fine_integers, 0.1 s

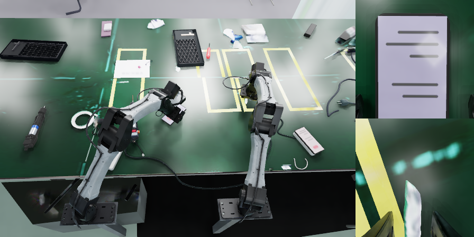R 570 -444 19, 30 -9 -95, -28 -96 0, 35. L 467 -32 18, 31 -26 -91, -65 -76 0, 95. Camera -170 -12 903, 57 -4 -82, -4 -100 2
56970,-44427,1924,30228,-4360,4935,3535,46659,-3175,1762,27590,-10121,5897,9511

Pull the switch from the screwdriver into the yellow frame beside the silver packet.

56392,-43917,3910,30227,-4267,5131,3650,46113,-2406,3634,27586,-10121,5915,9474
